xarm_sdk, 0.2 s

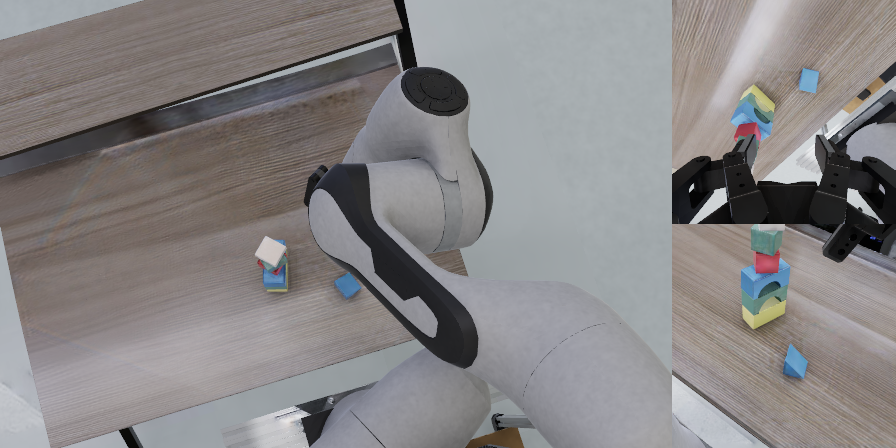R 258 -28 187, -18 35 -92, -83 -55 -5, 53. Camera 46 40 1364, 19 -6 -98, -29 -96 0
arm.set_servo_cartesian([258.1, -27.8, 187.0, -177.0, 23.2, -55.4])
arm.set_gripper_position(534)

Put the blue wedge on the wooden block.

arm.set_servo_cartesian([239.0, -62.9, 122.3, -178.9, 28.0, -65.3])
arm.set_gripper_position(540)
